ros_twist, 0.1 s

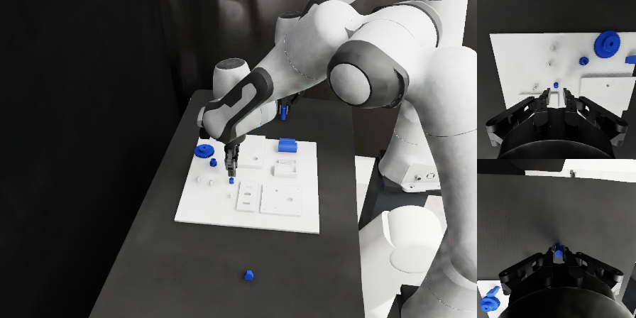R 375 -472 52, 0 0 -100, -100 -4 0, 15. L 497 -126 67, -1 -2 -100, 2 -100 2, 29. Camera 345 798 880, 11 -76 -64, -99 -15 0

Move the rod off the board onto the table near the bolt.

right_twist: {linear: {x: 0.000, y: 0.000, z: 0.000}, angular: {x: 0.00, y: 0.00, z: 0.00}}
right_gripper: {position: 0.000}
left_twist: {linear: {x: 0.000, y: 0.000, z: 0.000}, angular: {x: -0.02, y: 0.01, z: 0.00}}
left_gripper: {position: 0.029}
